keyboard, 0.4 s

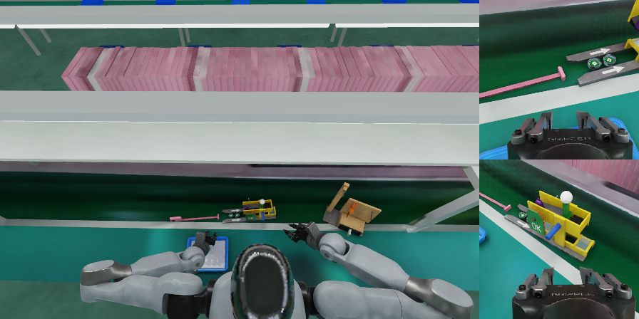R 216 1197 421, -42 74 52, 78 0 63, 38. L -170 1331 444, 16 76 64, 97 -1 -23, 35. Camera 1383, -1 82 57, 100 2 0

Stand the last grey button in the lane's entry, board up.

L> a33 s34 z5
